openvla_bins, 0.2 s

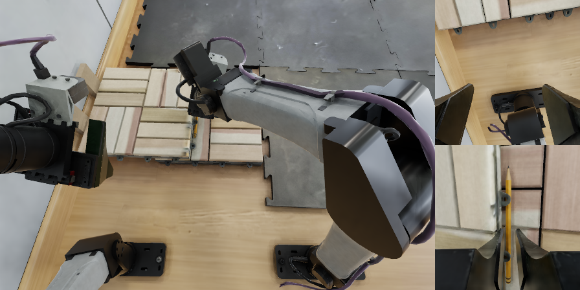R -54 -101 580, -20 -22 95, 96 15 24, 14. L -243 37 371, 9 -2 100, 98 17 -8, 86. Camera 560, -1 -40 -92

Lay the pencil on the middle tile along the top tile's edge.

130 128 114 129 128 128 43 128 128 128 128 128 128 255
